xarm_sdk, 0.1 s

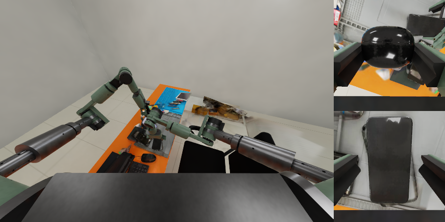R 466 84 35, 25 -3 -97, -10 -100 0, 73. L 597 155 209, 0 -22 -98, -100 -3 1, 60. Base. Camera 104 -1 753, 69 1 -73, 0 -100 -1
right.set_servo_cartesian([465.8, 83.6, 34.9, 179.9, -14.4, -5.7])
right.set_gripper_position(828)
left.set_servo_cartesian([597.3, 154.6, 209.0, 179.7, -12.4, -88.3])
left.set_gripper_position(676)
base.move(0.0, 0.0, 0.0)

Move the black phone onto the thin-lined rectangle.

right.set_servo_cartesian([465.3, 84.4, 34.9, 180.1, -14.4, -5.8])
right.set_gripper_position(850)
left.set_servo_cartesian([597.3, 154.6, 209.0, 179.7, -12.4, -88.2])
left.set_gripper_position(605)
